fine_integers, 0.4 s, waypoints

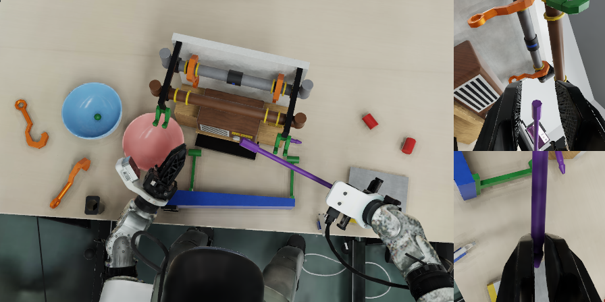R 251 -205 93, 47 45 -76, 88 -34 34, 9. L 269 108 171, 80 -45 40, -52 -19 83, 28. Camera 77 -5 940, 26 3 -97, 13 -99 0
25125,-20544,9255,-22822,-17585,-10537,914,26911,10809,17068,11999,3926,13102,2790

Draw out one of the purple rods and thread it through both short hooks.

24641,-15856,9793,-22864,-16715,-9801,0,26908,10789,17052,12006,3935,13103,2842
